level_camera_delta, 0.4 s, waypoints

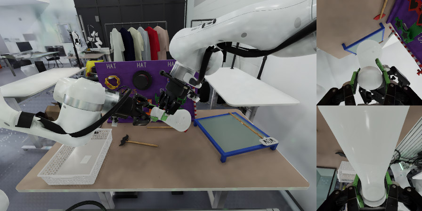R 1 332 512, -45 88 -19, 36 -2 -93, 47. L -27 314 503, 81 49 32, -9 -43 90, 51. Camera 558, -2 48 88, 100 4 0

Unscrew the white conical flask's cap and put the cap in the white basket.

R498499499501499499460 L500503500473483491460
